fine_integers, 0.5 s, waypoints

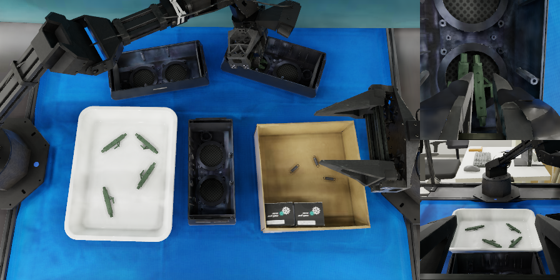R -6 -176 304, -2 100 1, 100 2 -1, 69. L 263 -99 39, -24 -34 -91, -94 30 14, 14. Camera -169 -19 823, 29 3 -96, 4 -100 -2
-551,-17556,30401,-11944,-12073,-11935,6900,26282,-9905,3923,16367,-21796,1776,1443

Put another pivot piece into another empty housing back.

-551,-17556,30400,-11934,-12074,-11944,6900,23938,-7093,10167,16235,-22548,1968,1613
